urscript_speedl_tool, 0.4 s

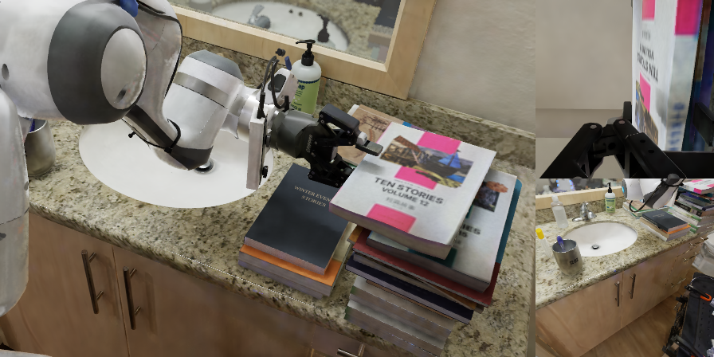R 207 589 668, 86 0 -51, 0 100 0, 60. Camera 813, 6 68 73, 100 -8 0

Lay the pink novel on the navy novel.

speedl(in_tool([0.001, 0.001, -0.001, 0.00, 0.00, 0.00]), a=5)
rq_move(81)
